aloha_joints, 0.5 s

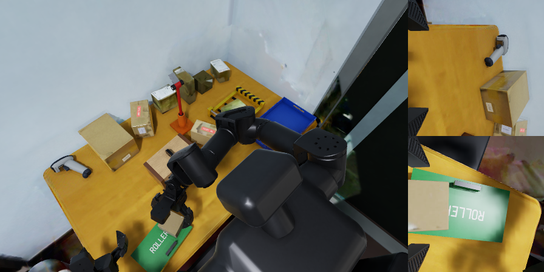R joints -67 -13 80 -121 -30 81 43, 267 133 99, -13 32 -94, 93 36 -1, 108. L joints 29 17 38 -149 14 63 -37, 376 348 142, 79 -21 -58, -26 -97 -1, 108. Camera 21 188 1002, 41 -38 -83, -68 -73 0
[0.510, 0.292, 0.666, -2.604, 0.249, 1.101, -0.647, 1.00, -1.174, -0.230, 1.403, -2.108, -0.530, 1.408, 0.755, 1.00]

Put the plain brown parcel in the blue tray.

[0.510, 0.292, 0.666, -2.604, 0.249, 1.101, -0.647, 1.00, -1.179, -0.244, 1.463, -2.064, -0.593, 1.336, 0.669, 1.00]
